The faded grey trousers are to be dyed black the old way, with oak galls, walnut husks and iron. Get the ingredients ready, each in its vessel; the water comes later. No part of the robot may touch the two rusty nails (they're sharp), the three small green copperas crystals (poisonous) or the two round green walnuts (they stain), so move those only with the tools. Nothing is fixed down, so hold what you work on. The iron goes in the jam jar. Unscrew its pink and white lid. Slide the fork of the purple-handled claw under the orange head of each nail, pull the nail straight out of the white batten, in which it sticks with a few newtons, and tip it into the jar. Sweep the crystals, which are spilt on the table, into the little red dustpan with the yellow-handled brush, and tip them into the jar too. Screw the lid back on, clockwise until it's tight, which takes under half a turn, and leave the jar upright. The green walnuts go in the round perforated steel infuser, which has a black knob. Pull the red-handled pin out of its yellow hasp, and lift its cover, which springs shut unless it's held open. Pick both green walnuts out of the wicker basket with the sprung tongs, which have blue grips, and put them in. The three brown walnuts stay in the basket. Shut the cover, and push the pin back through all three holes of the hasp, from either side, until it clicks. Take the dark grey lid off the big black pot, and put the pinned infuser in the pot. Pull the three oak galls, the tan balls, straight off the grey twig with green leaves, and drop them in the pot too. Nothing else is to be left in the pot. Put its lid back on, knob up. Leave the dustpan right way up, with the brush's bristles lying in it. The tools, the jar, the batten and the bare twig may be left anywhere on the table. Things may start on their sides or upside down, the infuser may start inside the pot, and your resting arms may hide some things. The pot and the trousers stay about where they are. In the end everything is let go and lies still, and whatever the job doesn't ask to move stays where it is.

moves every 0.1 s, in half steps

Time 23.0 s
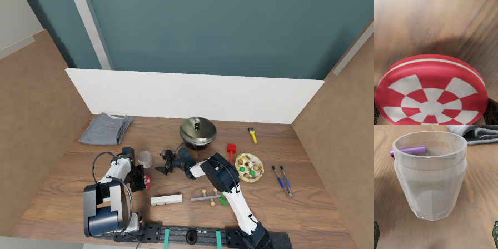C548 R459704366405524521521498598090 L444708331520597511471495596081

L503572474486498497490
L503560474486496497490
L503550474486496497490
L503542474488496497490
L503540474488498497490
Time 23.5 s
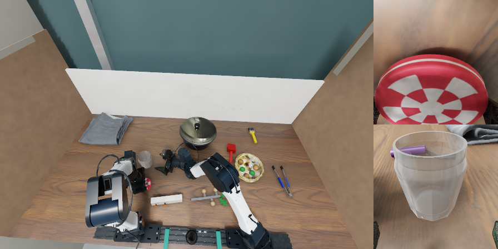C548 R459704366405524521521498598090 L444715331520597510471496596081

L503542474488498497490
L501530480490498499490
L501520482492498498490
L499512488494498498490
L500508492496498498490
L498504494498498500490
L498506494
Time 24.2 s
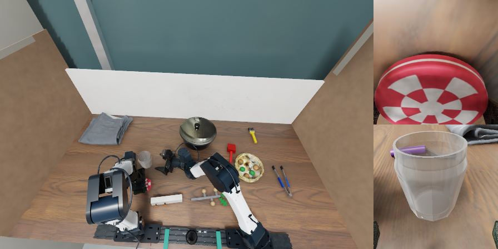C548 R459704366405524521521498598090 L444717331520597510471496596081

L498506494
L498506494
L498506492
L498506494
L500506494
L500506494
L500506494
L500506494
L502506494
L502506494
L502506494
L502506494
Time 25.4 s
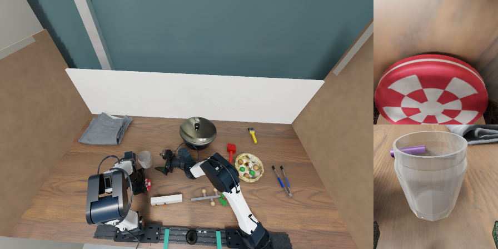C548 R459704366405524521521498598090 L443717331520597510470496595081

L502504496
hold
hold
hold
L500500500500500500514
L500500500500500500511
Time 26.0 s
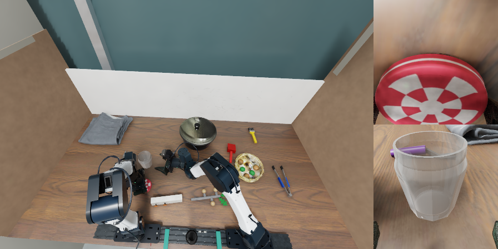C548 R459704366405524521521498598090 L444717330520597510470497595087

L500500500500500500508
hold
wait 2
R521488481499496490495 L500480506502500500500
R540476464499492482495 L501462514506500500500
R556450449503488480500 L501442524510500501500
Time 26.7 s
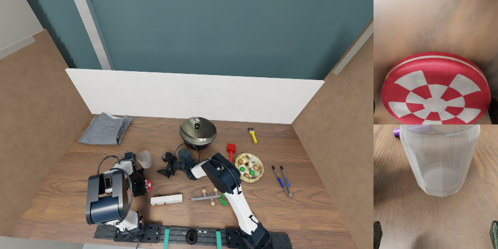C548 R463709361408536518520503598086 L444716329521598508470499595091

R536422468514490493500 L498444534514502503500
R538420466518490491494 L512446537514500503500
R554444455511492477494 L529448529508498502500
R552458459511492479500 L529452527508498502500
R536454456517490479493 L516442531512504505500
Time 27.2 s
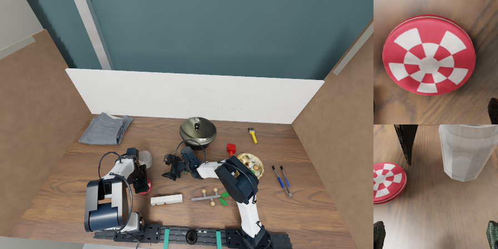C548 R471701352414549512514500599079 L447709331520597510470497595091

R529470440515488473493 L507432530514514509500
R523478447513490477500 L504436530516516509500
R514470453517488481493 L486426531519520513500
R516468461515490479493 L469416524517524517500
R518464461515490479500 L459404528521530521500
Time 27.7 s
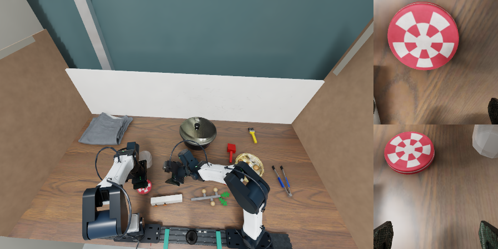C548 R475702340425566506506497600068 L447698333517598512478492597091

R507456480515492489500 L463422528521524519500
R511456477515492489493 L465422524521526519493
R518460469513490483493 L467414518519530519493
R522462459511490481500 L465404524521532521500
R526458455513488479500 L461400528525538523500
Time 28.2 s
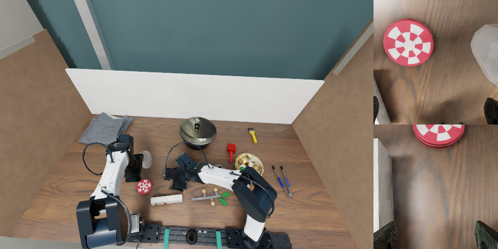C548 R481702330439579501498497600062 L442684336512598518495482598084

R533460448513488475500 L459402524523540525500
R524462463513490483500 L465418518519534523500
R524462465513488483500 L465426520521536523494
R534468456511488477500 L463430518521540525494
R528468463511490483500 L467438514519534521500
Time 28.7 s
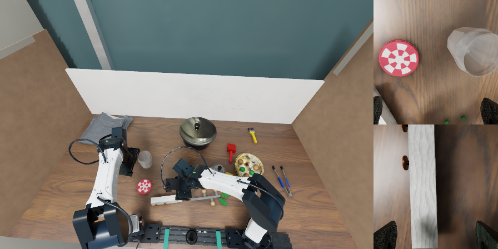C548 R489701317458590496489499599062 L436673340506596526516473595079

R511470481506494500500 L465438518521538523500
R506478494498498508500 L463440522525542525500
R504484494496500508500 L463450522525550527494
R502484492496498508500 L467458518525554525494
R504484492498500506500 L469464518523556525494
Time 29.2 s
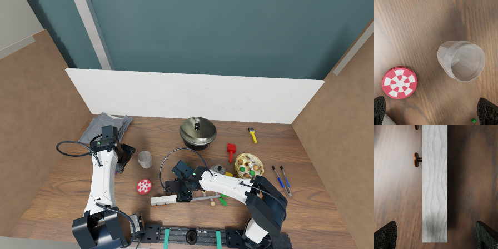C548 R489700316459591496487498599062 L428667343502593536541466585072

R504484494498500506500 L471468519525556525500
R504484494498500506500 L473476519525556525495
R504484494498500506500 L475482517523558525500
R506488494 L477490517521558525495
R506494496 L479496519523558527500
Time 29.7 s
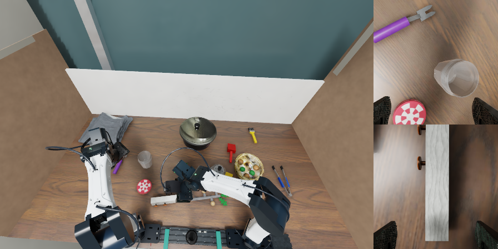C548 R489698315456590496486498599062 L419666349501587550568463563064

R506500498 L479510519521558525500
L479518519521558523500
L479524519521558523495
L481528521521560523495
L483540519521560525500
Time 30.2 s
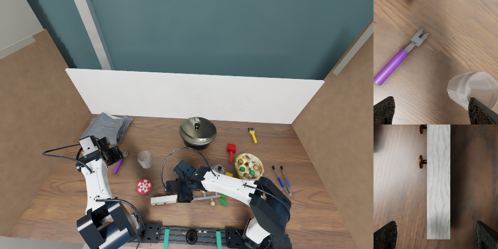C548 R490698315456590495487499599062 L411672353504579561588469535059

L481546521523558525500
L483558519521558525500
L485564519521556523500
L497544512517544517500
L499544512517542517500
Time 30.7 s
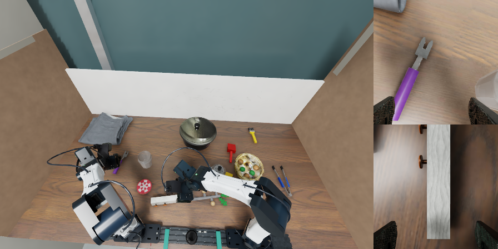C548 R490698315456590495487499599062 L405685357511573567598479507059

L493542516521542517500
L491548512519538515500
L494544506513532513500
L496530508513528513500
L494522508511522511500
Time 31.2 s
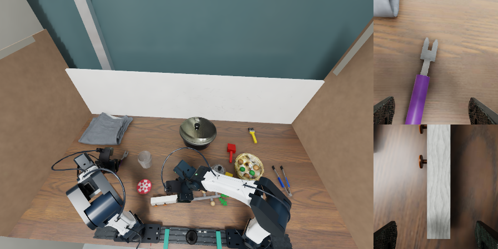C548 R490698315456590495487499599062 L401695359516570570599488490059

L494520506508518510500
L496514504506516508500
L498510504506514506500
L496508504508512506500
L494506506508512506500
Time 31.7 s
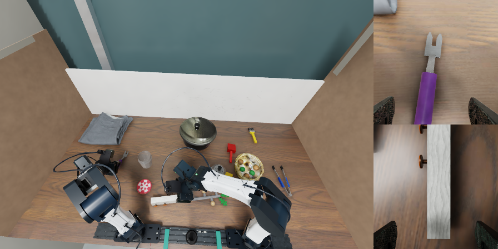C548 R490698315456590495487499599062 L399700360517569570598492484059

L496506504506510506500
L498506506506510506500
L500498506506510504500
L504498502506508502500
L504494504506506502500
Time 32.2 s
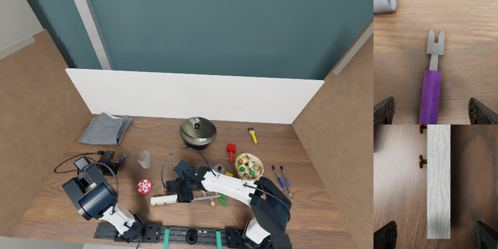C548 R490698315456590495487499599062 L398702360517569570598495482059

L504492504506506500500
L504492504504506500500
L504492504504506500500
L502492504504504500500
L500494502
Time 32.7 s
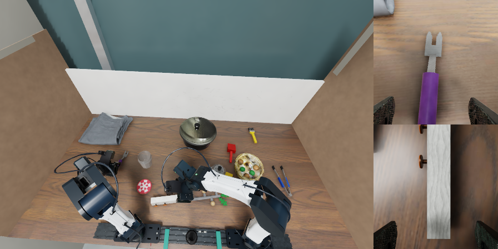C548 R490698315456590495487499599062 L399701360518568571598495480059

L500494502
L498496502
L498496502
hold
L496498502
L496496502
L496498502
L496496502
L496496502
L496496502
hold
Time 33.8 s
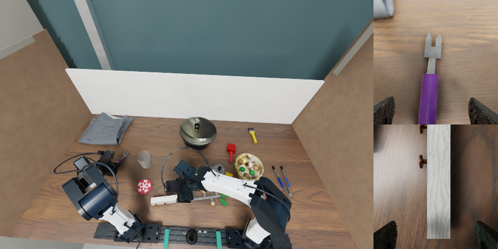C548 R490698315456590495487499599062 L399701360519568571598495479059

hold
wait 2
R498530500500502500500 L503510520502506502500
R496560498498504498500 L504518538504514504500
R496564496498504496500 L506520540504514504500
R496570494498504494500 L514528537504514504500
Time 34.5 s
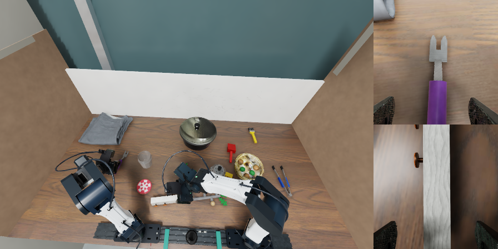C548 R489704315454589497488497599062 L397704364520567571597496477059

R492572492 L514534535502514502500
R494556494 L513528525500510500500
R493552488496502494500 L517530517498506498500
R488544491 L517528515500502498500
R490540491 L519528511
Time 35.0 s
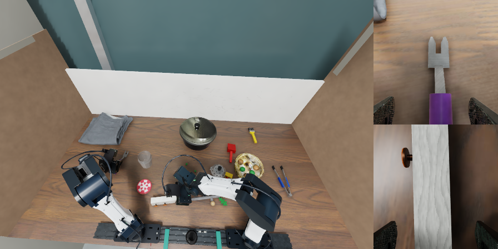C548 R488711316454589498490497599062 L398709368522567571596497473059

R491542488 L519528511496500496500
R492540490 L519528511496498496500
R491540488 L517528511
R494528490500498498500 L512524501496498496500
R492516492 L510520494494498496500
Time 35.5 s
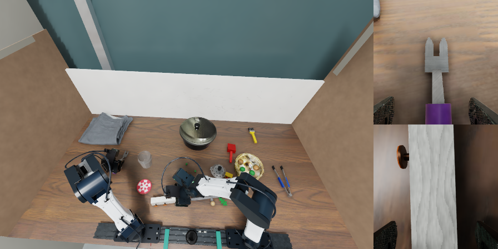C548 R487714315454589498490497599062 L399712370523566571596496473059

R492506494502496500500 L508516492
R488500497 L507516490
R488498497502494502500 L509518490
R488498497502494502500 L511518489
R488498497 L512518491
R488498497 L512518491
R488498497 L512518491
R488498497 L512516491
R488498497 L512516491
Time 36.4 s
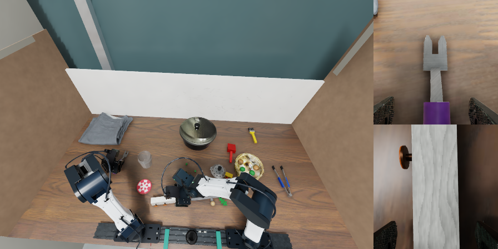C548 R487714315454589498488496599062 L399713370523567571596495473059

R490498499 L508512492
R490498501 L504508494
R494500502 L500504498
R496502500
R498504500
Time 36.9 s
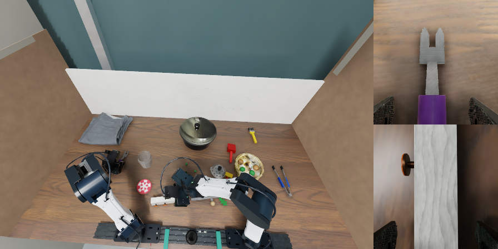C548 R486714315453588498487495599062 L400714369523568570596495473059

R500504498
hold
hold
hold
R500502500500502500460 L500500500500500500460
R500502500500502500460 L500500500500500500460
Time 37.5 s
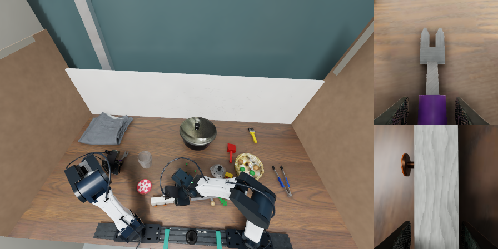C548 R486714315453588498487495599033 L400714369523568570596495473029

R500502500500502500472 L500500500500500500471
R502502500500500500486 L500500500500500500488
R502502500500500500487 L502500500500502500489
R502502500500502500487 L500500500500502500489
L500500500500500500489
R498472504500502502490
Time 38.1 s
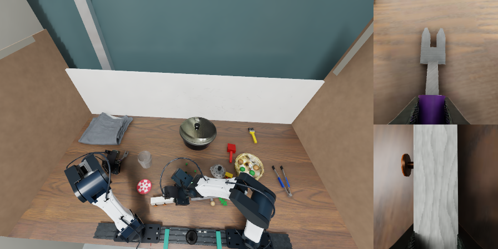C548 R486714315453588498487495599026 L400714369523568570596495473020

R496442506502502504490
R491414512504502508490
R483408517507502514490
R479394523499508520490
R487390521485514521490
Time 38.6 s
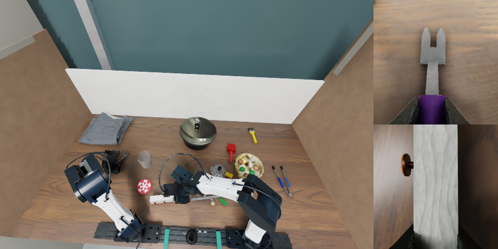C548 R486705315454589496488499599026 L400714369523568570596495473020

R495422518475516517490
R493454518473518515490
R495470512467520516490
R499478510459524516490
R501480512455528516490
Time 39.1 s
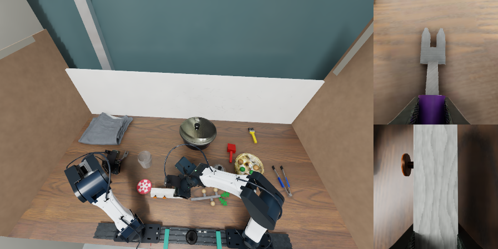C548 R487701318448584487502517599026 L400714369523568570596495473020

R501478514453528516490
R501480512453528514490
R502484510451526514490
R504486508451528514490
R506484508451528514490
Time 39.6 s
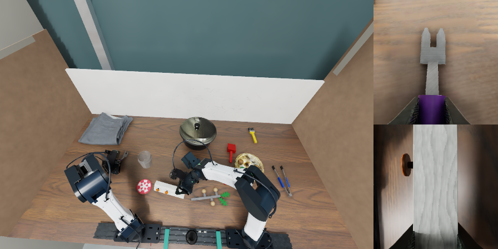C548 R490703321440576475519544588026 L400714369523568570596495473020

R506482508451528514490
R506484508451528516490
R506484510451528516490
R508484508451528514490
R510492505455524512490
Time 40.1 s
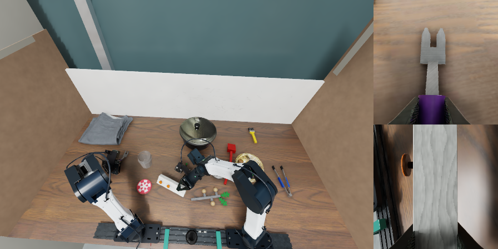C548 R492703324430565469531566568026 L400714369523568570596495473020

R510498503461520512490
R508514500472514509490
R506524498480508507490
R506526496486506505490
R508520496488504505490
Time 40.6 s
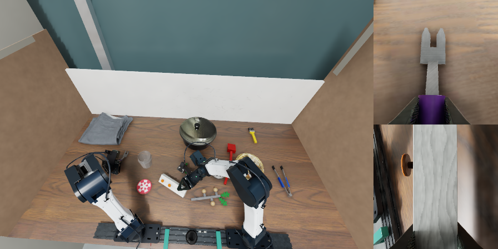C548 R492709325427560467535574558026 L400714369523568570596495473020

R506514494492502502490
R504510494
R502508492498498502490
R502508492
R504510494
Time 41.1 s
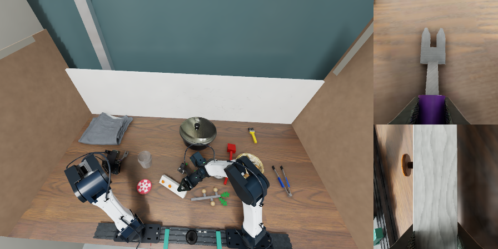C548 R492712325427560467535575557026 L400714369523568570596495473020

R504512494
R506510494
R506506494
R504502496
R504498496
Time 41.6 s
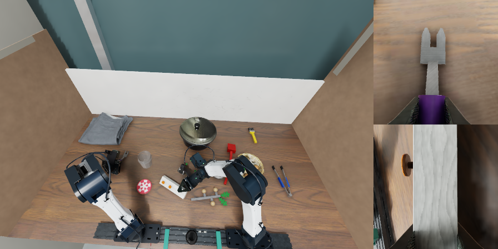C548 R493714325427560467536575556026 L400714369523568570596495473020

R504498496
R504498496
R504498496
R504498496
R502496494
R502496494
R500496496
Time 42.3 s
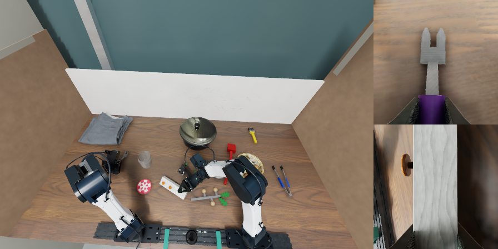C548 R493714324427559466535575556026 L400714369523568570596495473020

hold
hold
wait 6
R500498502500500500517
R500498502500500500517
R500498502500500500512
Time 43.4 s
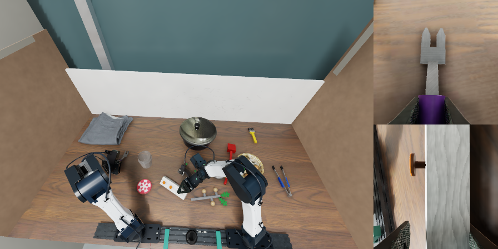C548 R493713324426558465534576556041 L400714369523568570596495473020

hold
R500500504
R500500504
R503476518508500504500
R507450530516498507500
R514442535518498507500
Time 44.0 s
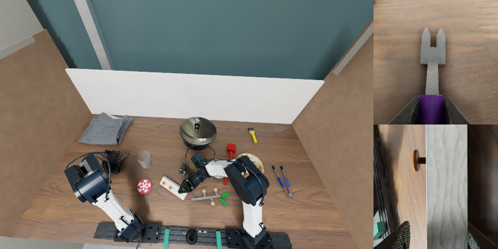C548 R494711324427558465534576556041 L400714369523568570596495473020

R516446537518498509500
R529458527520500499506
R541466514520504491506
R524474509525504489506
R510492499527506489500
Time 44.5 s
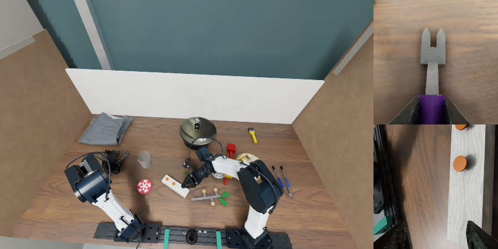C548 R498700328426562473533568565049 L400714369523568570596495473020

R508514496531508484509
R510520494535514480508
R510516498539516480510
R512514499541518482507
R514516501543520482510
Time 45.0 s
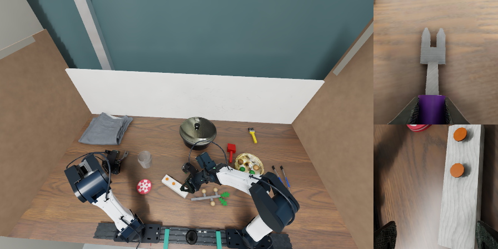C548 R498700327428569495538546580065 L400714369523568570596495473020

R516518501541520482508
R516516505543520482510
R516516507543522482507
R518514509545522482506
R520512509545524484500
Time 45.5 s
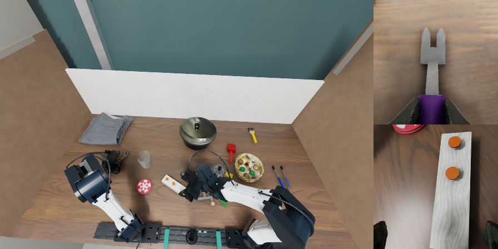C548 R498699325432571520544517588078 L400714369523568570596495473020

R521510513545524484500
R521510513547524484500
R521516513529520487500
R523522511511516489500
R519520511502512494500
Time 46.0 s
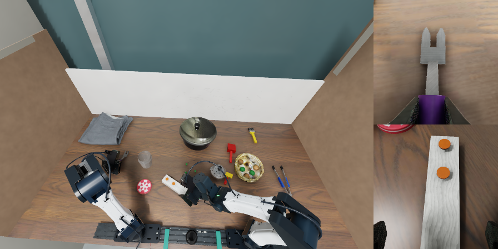C548 R499700324437568537549498587079 L400714369523568570596495473020

R512516507500508496500
R510516505500508498500
R508516504500506498500
R510516503500506496500
R510516503500506496500
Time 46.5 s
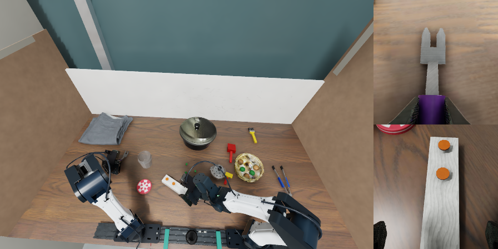C548 R499700324437568537549498587079 L400714369523568570596495473020

R510516503500508496500
R508514504500506496500
R508512506500506496500
R506508504
R502504502
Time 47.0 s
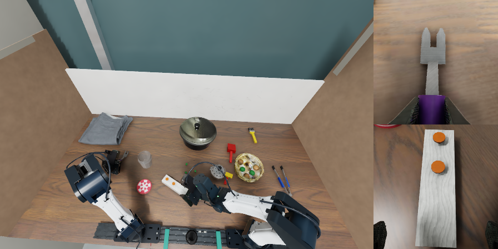C548 R500702325439569539551497586079 L400714369523568570596495473020

hold
hold
hold
hold
R494526504496504500500
R489552511494508498500
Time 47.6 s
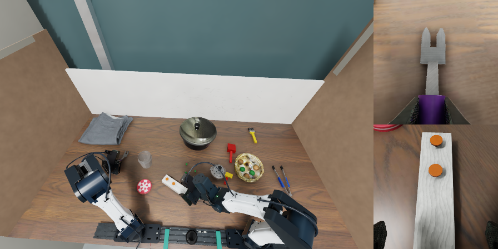C548 R499703326439568540553498585079 L400714369523568570596495473020

R496554504492508494500
R488544507496506496500
R473526513502504504500
R475520511
R478518509
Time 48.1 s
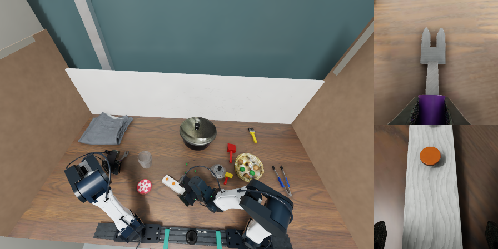C548 R498713328442571540556499583079 L400714369523568570596495473020

R475508513502498502500
R475504511
R475500511
R475498511504496504500
R475500511504496504500
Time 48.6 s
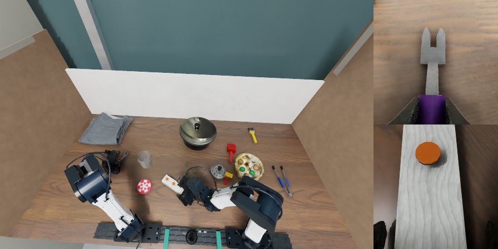C548 R496717329442571540556499583079 L400714369523568570596495473020

R476500509504496504500
R482492505504496504500
R492490498504496502500
R494490496504494500500
R494490496
R494490496
R494490498
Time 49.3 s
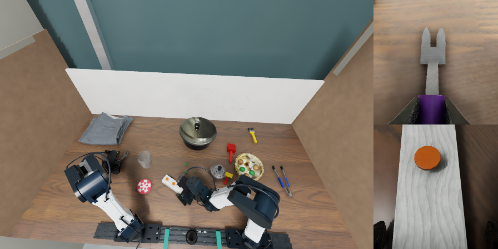C548 R495717330441570541556499583079 L400714369523568570596495473020

R494490498
R494490498
R494490498
R494490500
R494492500
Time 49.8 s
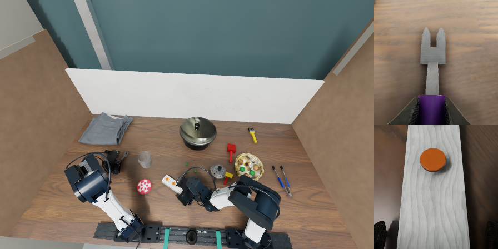C548 R495717329441570541554497584079 L400714369523568570596495473020

R496494500
R496496502
R498496502
R498498502
R498498502
R498498502
R498498502
R498498502
R498498502
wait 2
R498498502500502502460
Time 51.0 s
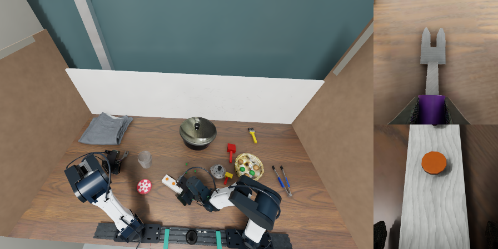C548 R494716329441570541554497584068 L400714369523568570596495473020

R500500502500502502460
R500500500498502500473
R500500500498500500487
R498500500500500502487
R500500500500500502487
R506508498498502500490 L502470498504502502490
R512518493498502498490 L502440494506504504490
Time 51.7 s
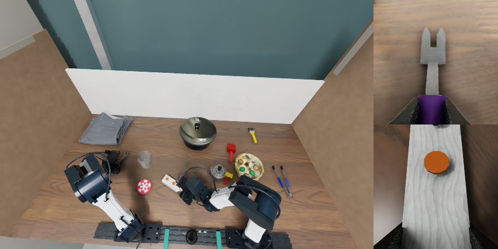C548 R494716329440569541554497584044 L400714368524568569596493473020

R517526489 L504410494508506506490
R521532487496500494490 L496404504514508509490
R525540483494500492490 L498394504519510511490
R521538485494500492490 L504388498519514511490
R523544485494500492490 L508372496521516511490
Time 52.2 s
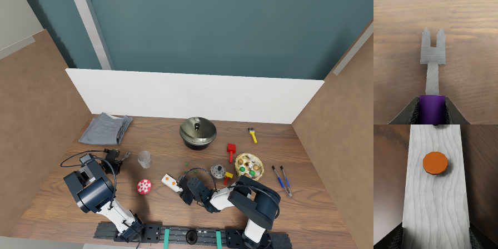C548 R494716330439567542554497584044 L405704362529571565595489470020

R525544485494500490490 L498386508525514513490
R521540487494500490490 L502386508525516515490
R517536489494500490490 L514388497519518511490
R514532493494500492490 L520376491521520511490
R512532493494500492490 L504390506525516515490
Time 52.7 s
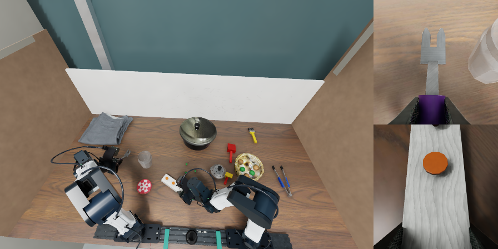C548 R494716330438566542554497584044 L410690358533570563592490463020

R512532491494500492490 L514400499525518513490
R512532491494500492490 L531408484520520509490
R512532491494500492490 L543400476522524509490
R512532491494500492490 L524408491525518513490
R512532491494500492490 L530428491525520511490
